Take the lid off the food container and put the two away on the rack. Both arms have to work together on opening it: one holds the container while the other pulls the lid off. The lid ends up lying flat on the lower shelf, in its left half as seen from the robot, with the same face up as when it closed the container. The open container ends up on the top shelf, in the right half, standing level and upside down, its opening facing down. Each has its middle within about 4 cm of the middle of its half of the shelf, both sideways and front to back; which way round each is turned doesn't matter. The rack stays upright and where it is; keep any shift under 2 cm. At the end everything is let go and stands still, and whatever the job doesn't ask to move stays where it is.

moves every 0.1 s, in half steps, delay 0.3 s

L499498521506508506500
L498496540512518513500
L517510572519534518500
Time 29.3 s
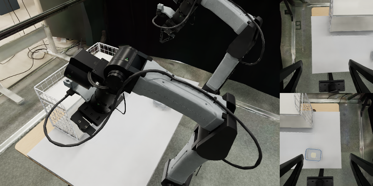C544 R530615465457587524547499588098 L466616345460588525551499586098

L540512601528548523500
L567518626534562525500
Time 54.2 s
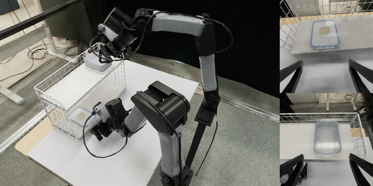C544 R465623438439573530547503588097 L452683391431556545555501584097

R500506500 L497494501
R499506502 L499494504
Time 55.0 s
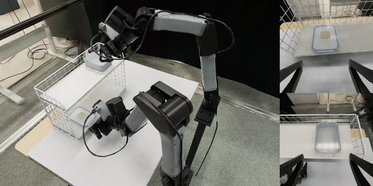C544 R465623438439573530547503588097 L452682392429555545554501584097

hold
hold
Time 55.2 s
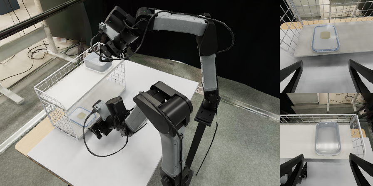C544 R465623438439573530547503588097 L452682392429555545554501584097

hold
hold
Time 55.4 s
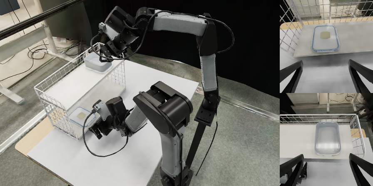C544 R465623438439573530547503588097 L452682392429555545554501584097

hold
hold
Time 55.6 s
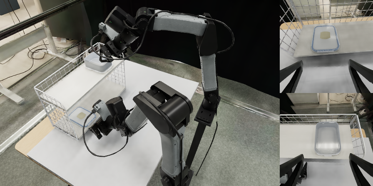C544 R465623438439573530547503588097 L452682392429555545554501584097

hold
hold
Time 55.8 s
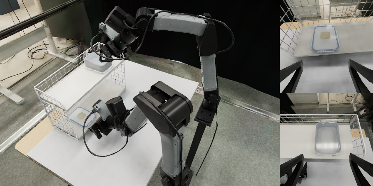C544 R465623438439573530547503588097 L452681392429554545554501584097

hold
hold
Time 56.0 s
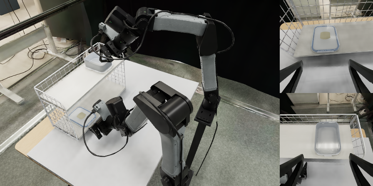C544 R465623438439573530547503588097 L452681392429554545554501584097

done
